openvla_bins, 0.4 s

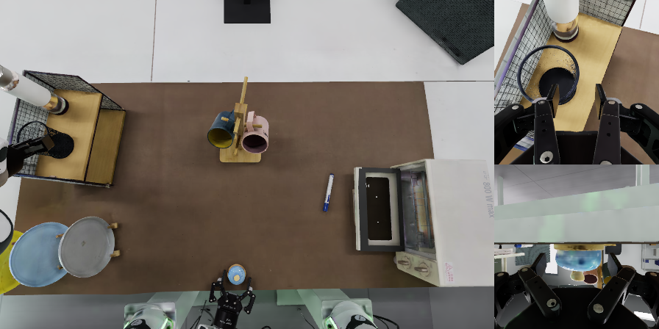R -33 386 813, 26 -82 50, -96 -28 3, 87. L -543 -61 601, -16 -42 89, 96 -26 5, 45. Camera 882, 1 -15 -99

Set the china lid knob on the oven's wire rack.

128 128 128 128 128 129 100 128 128 128 128 128 128 130
